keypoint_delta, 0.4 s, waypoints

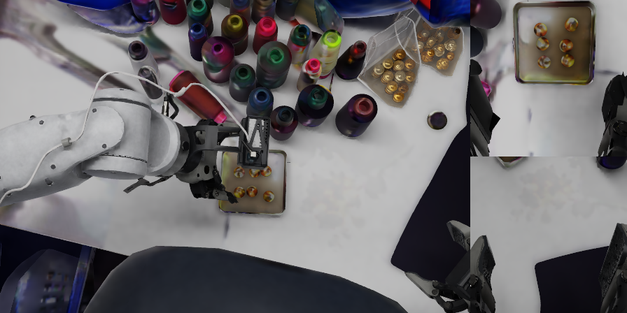R 284 870 15, -65 50 58, 67 0 74, 90. L -4 894 142, 57 82 -2, -5 1 -100, 89. Camera 1021, 0 98 17, 100 0 0

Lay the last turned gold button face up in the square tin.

done
